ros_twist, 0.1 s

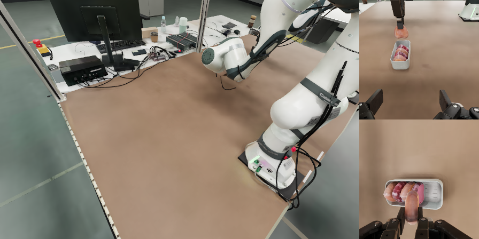R 485 -26 148, -1 28 -96, 3 -96 -28, 24. L 417 283 165, 1 -84 -54, -100 -1 0, 87. Camera -2 1097 673, 48 -46 -75, -63 -78 8

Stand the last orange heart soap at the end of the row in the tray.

right_twist: {linear: {x: 0.018, y: -0.032, z: -0.008}, angular: {x: -0.06, y: -0.02, z: 0.01}}
right_gripper: {position: 0.000}
left_twist: {linear: {x: 0.003, y: 0.028, z: 0.005}, angular: {x: 0.00, y: 0.00, z: 0.00}}
left_gripper: {position: 0.088}
